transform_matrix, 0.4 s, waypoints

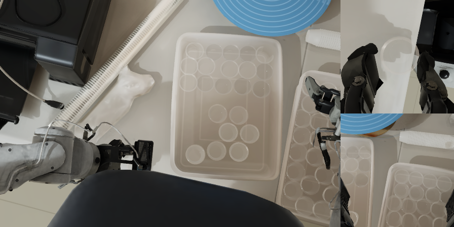R 454 -286 224, 81 12 -58, 15 -99 0, 120. L 217 94 30, 8 -56 -83, -99 -13 0, 46. Camera 183 -1 1029, 17 3 -98, 20 -98 0
right matrix: 0.574 0.147 0.805 0.454 0.088 -0.989 0.118 -0.286 0.814 0.003 -0.581 0.224; gripper: 0.120
left matrix: 0.110 -0.991 0.076 0.217 -0.821 -0.134 -0.555 0.094 0.560 -0.002 -0.828 0.030; gripper: 0.046

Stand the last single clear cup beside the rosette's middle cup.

right matrix: 0.575 0.146 0.805 0.454 0.087 -0.989 0.118 -0.285 0.814 0.002 -0.581 0.224
left matrix: 0.109 -0.991 0.077 0.216 -0.820 -0.134 -0.556 0.094 0.562 -0.002 -0.827 0.037; gripper: 0.036
